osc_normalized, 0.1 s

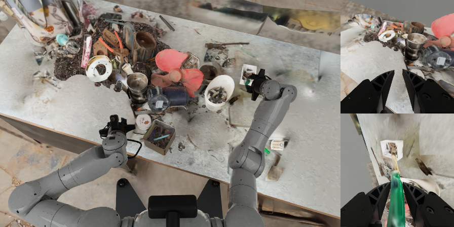R 677 -380 177, 66 22 -72, -75 21 -63, 28. L 462 235 191, 76 14 -64, 18 -98 0, 29. Camera 4 10 1219, 43 -1 -90, 0 -100 1

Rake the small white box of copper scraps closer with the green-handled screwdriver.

[-0.010, -0.007, -0.008, 0.001, -0.013, -0.008, 1.00, 0.000, 0.000, 0.000, 0.000, 0.000, 0.000, 0.25]
